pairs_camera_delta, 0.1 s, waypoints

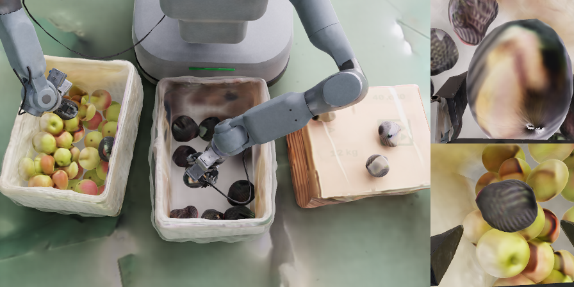R -515 -124 1838, -6 5 100, 87 48 3, 98. L -68 114 1800, -38 45 81, -68 -73 9, 75. Camera 1924, 2 -34 -94

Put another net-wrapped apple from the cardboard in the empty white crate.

R: position x=-3 y=+0 z=+1 rotation rx=+0.0 ry=-0.3 rz=+0.1 grip=-1 | L: position x=-12 y=+15 z=+24 rotation rx=-0.2 ry=+0.4 rz=+0.0 grip=-41
